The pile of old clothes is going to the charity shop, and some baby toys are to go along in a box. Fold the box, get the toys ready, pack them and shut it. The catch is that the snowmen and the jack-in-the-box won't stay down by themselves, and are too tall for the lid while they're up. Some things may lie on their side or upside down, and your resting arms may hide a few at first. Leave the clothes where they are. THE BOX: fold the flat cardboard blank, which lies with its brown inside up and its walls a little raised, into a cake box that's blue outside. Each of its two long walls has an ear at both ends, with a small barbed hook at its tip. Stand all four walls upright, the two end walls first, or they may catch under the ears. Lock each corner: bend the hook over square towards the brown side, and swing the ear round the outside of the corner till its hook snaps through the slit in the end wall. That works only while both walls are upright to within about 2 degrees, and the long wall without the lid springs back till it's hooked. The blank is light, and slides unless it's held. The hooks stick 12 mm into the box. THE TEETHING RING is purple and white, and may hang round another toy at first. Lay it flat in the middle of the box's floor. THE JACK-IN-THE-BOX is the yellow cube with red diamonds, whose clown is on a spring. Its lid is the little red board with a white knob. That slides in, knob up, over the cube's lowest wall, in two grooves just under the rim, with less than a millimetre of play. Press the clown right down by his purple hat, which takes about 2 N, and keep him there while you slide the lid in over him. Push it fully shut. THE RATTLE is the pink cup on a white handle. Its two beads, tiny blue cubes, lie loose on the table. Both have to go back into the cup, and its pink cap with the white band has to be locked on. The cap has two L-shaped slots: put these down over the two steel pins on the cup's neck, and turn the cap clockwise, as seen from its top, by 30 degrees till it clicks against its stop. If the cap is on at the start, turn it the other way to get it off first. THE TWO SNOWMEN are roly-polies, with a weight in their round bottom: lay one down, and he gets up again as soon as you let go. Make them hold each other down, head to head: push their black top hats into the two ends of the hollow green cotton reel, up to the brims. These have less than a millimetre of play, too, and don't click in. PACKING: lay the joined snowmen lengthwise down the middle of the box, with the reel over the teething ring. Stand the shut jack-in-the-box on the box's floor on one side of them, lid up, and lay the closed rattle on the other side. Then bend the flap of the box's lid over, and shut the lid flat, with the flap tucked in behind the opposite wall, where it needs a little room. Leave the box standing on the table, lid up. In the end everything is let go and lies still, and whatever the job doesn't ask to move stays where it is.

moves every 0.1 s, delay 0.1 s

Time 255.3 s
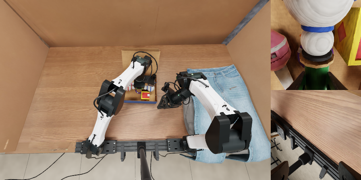C569 R538667285437572470571569514053 L509692326500600491496491401025

L498510496
L498512496
L499512497
L498512496
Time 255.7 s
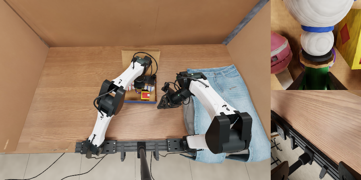C569 R538667285437572470571569514053 L509693327501600491496491400025

L497511495
L497510495
L497510494
L497510495
L497510495
L498507496
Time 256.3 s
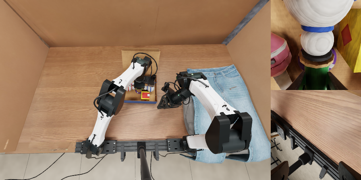C569 R538667285437572470571569514053 L509695326500600490496490401025

L499504498
L500502499
hold
hold
R500500500500500500527 L500501499500500500514
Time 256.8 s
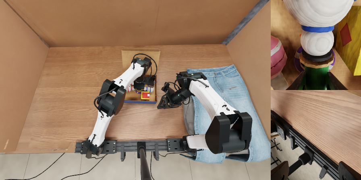C569 R538667285437572470571569514053 L509695326500599490496490401025

R500500500500500500527 L500501499500500500508
R500500500500500500512
hold
hold
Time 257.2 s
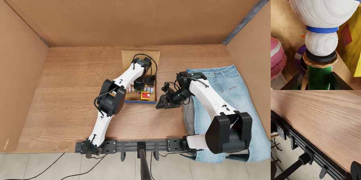C569 R538667285437572470571569514080 L509696326500599490496490401033

hold
hold
L501483501
L501466502
